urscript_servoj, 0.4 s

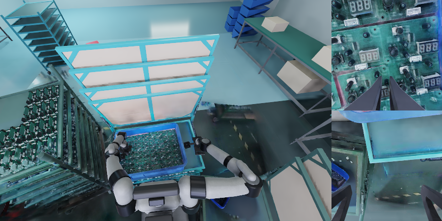R joints -74 91 -82 -130 0 29 -61, 314 -298 212, 3 -2 -100, 100 0 3, 89. L joints -57 24 -77 -39 -97 -71 4, 385 295 15, -30 3 -95, 10 99 0, 9. Camera -76 -41 1218, 61 -3 -79, -8 -100 -2
servoj([-1.2850, 1.5874, -1.4336, -2.2636, 0.0040, 0.5075, -1.0704]) # right
rq_move(2) # right
servoj([-0.9990, 0.4231, -1.3423, -0.6757, -1.6926, -1.2476, 0.0733]) # left
rq_move(228) # left

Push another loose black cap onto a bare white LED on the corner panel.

servoj([-0.9806, 0.4348, -1.2961, -0.6940, -1.7122, -1.2537, 0.0521]) # left
rq_move(223) # left
